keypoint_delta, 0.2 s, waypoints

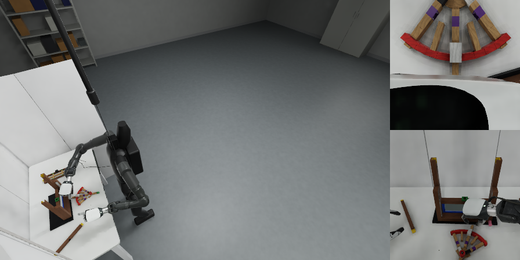R -1115 1647 778, 13 99 3, 22 0 -98, 33, tips -60 126 174, -54 182 167, -41 122 106, -58 127 97, -85 124 93. L -879 1522 579, -88 44 17, -45 -68 -58, 47, tips -5 118 188, -5 186 181, 5 124 115, 24 130 113, 45 130 116. Camera 1692, 0 72 70, 100 0 0

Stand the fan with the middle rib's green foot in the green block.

R500513500499499495498499504t500501500i500499500 L500500500498497497502503502t500500500i500500500
